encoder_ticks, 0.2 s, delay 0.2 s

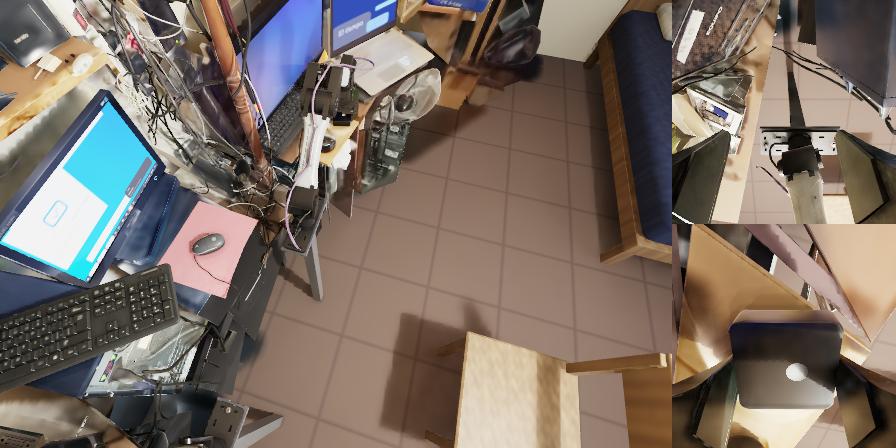R joints -87 139 104 -31 -5 -11, 33 -828 -41, 11 -39 -91, -97 -26 0, 72. L joints 16 70 99 -93 7 15, 187 353 305, 46 0 -89, 1 -100 0, 87. Camera -231 108 885, 14 -44 -89, -96 -29 0
1055,3632,3229,1693,1990,1923,72,2234,2842,3180,989,2132,2214,87

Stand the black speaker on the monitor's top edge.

1061,3478,3135,1639,1993,1910,59,2234,2842,3180,989,2132,2214,87
